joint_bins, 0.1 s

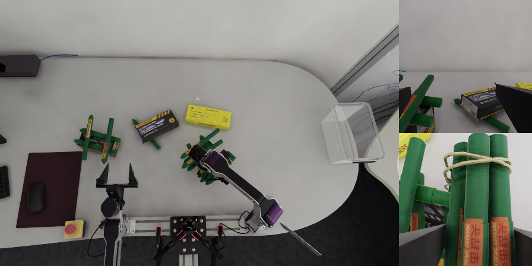R joints 46 94 83 -81 15 94, 228 -126 186, 16 -23 -96, -73 -68 4, 56. L joints -1 1 1 -2 0 -1, 239 289 194, 100 -1 -3, -1 -100 1, 88. Camera -7 14 1301, 33 -6 -94, -2 -100 5

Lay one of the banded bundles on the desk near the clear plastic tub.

119 121 121 130 128 117 44 128 128 128 128 128 128 253
